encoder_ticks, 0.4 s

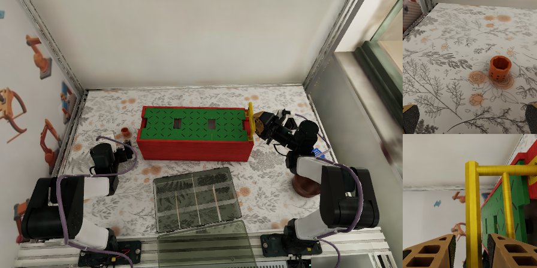R joints -6 88 34 55 -54 91, 388 -207 208, 67 74 -1, -2 0 -100, 28. L joints 1 90 23 41 -11 -2, 386 339 65, 88 19 -43, 20 -98 -1, 93. Camera -102 16 879, 54 -3 -84, -5 -100 1
1984,3055,2431,2669,1437,3088,28,2056,3072,2310,2519,1928,2024,93

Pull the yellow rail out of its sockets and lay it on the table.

1996,3065,2440,2671,1473,3089,28,2056,3072,2310,2519,1928,2024,93
